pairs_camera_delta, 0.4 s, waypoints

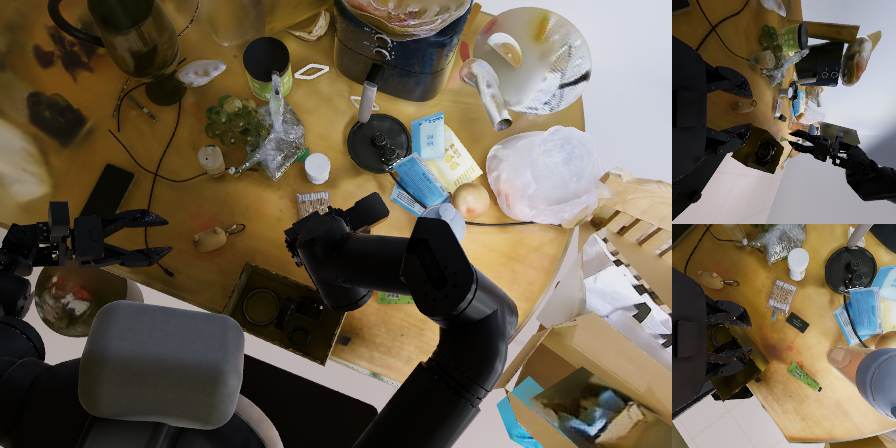R -30 79 1320, 1 26 97, 50 83 -23, 38. L -322 23 1321, 91 -8 40, 24 89 -38, 49. Camera 1410, 0 -26 -97

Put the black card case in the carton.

R: position x=+56 y=-66 z=+30 rotation rx=+0.5 ry=+6.9 rz=+28.8 grip=+1 | L: position x=+0 y=+0 z=+0 grip=+1
